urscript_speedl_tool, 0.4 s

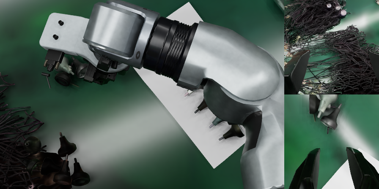R -47 667 137, -17 99 -4, 33 10 94, 33. L -337 526 -33, 4 57 82, 100 -2 -4, 82. Camera 717, 2 99 14, 100 -2 0

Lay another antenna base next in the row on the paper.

speedl(in_tool([0.027, -0.011, 0.007, -0.01, 0.04, 0.48]), a=5) # right
rq_move(151) # right
speedl(in_tool([0.000, 0.000, 0.000, 0.00, 0.00, 0.00]), a=5) # left
rq_move(0) # left
